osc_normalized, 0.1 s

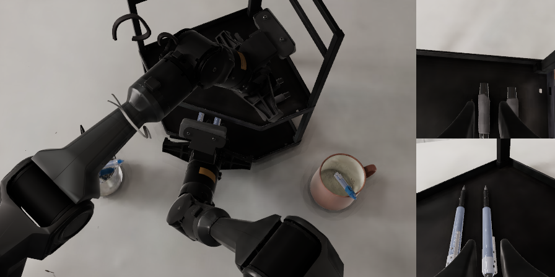R 408 5 38, 90 -8 -43, -9 -100 -2, 23. L 433 -80 202, 34 -48 -81, -82 -58 0, 23. Camera 3 -32 980, 38 5 -92, 12 -99 0

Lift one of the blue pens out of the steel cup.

[-0.075, 0.011, 0.022, -0.003, 0.000, 0.013, 0.54, -0.013, 0.032, 0.046, -0.011, 0.014, 0.013, 0.54]
